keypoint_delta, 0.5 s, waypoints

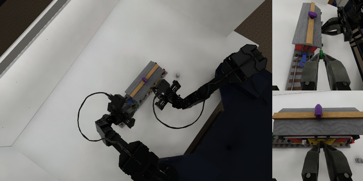R 91 1178 259, -57 67 47, 63 0 77, 7. L -12 1143 169, 65 60 46, 73 -34 -59, 9. Camera 1280, 0 98 21, 100 0 0

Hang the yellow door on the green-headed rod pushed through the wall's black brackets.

R500500500505500506496500495 L506500508494503504507497494
